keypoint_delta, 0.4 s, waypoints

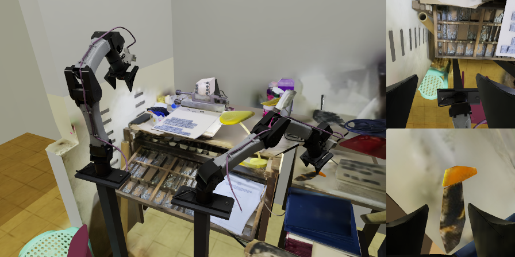R 591 736 975, 48 83 27, 46 2 -89, 59. L -336 374 1124, 16 88 45, 93 2 -36, 87. Camera 683, 0 47 88, 100 0 0

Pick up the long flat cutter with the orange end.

R507496500508496500502498506
